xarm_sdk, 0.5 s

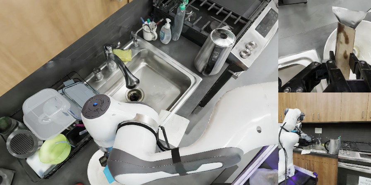R 460 427 279, -26 6 -96, 15 99 2, 30. Camera 371 430 977, 34 -29 -89, -64 -77 1
arm.set_servo_cartesian([459.9, 426.6, 278.6, 178.9, -15.5, 171.7])
arm.set_gripper_position(282)

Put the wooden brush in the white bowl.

arm.set_servo_cartesian([458.7, 477.4, 239.0, 179.4, -20.4, 167.2])
arm.set_gripper_position(0)
